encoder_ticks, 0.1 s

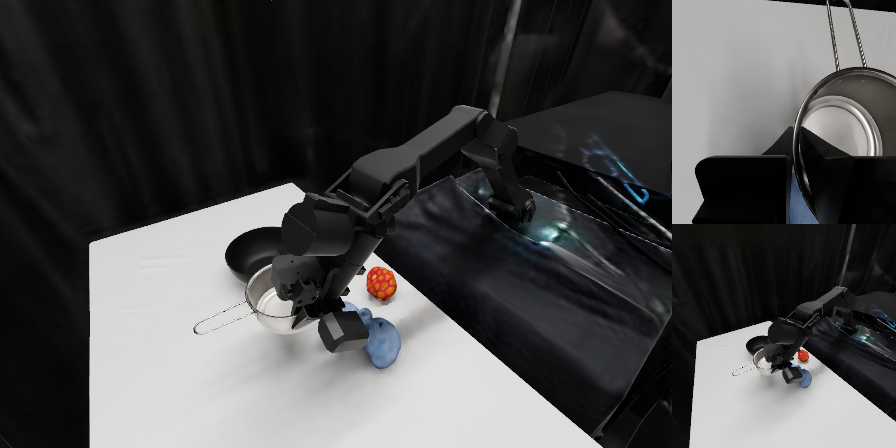R joints 8 135 123 -49 14 7, 573 38 127, 51 -18 -84, -8 -98 16, 3. Camera 680 342 523, -42 -71 -57, -85 52 -2
2139,3579,3445,1494,2210,2122,3

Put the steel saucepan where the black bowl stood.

2202,3599,3508,1442,2230,2158,0
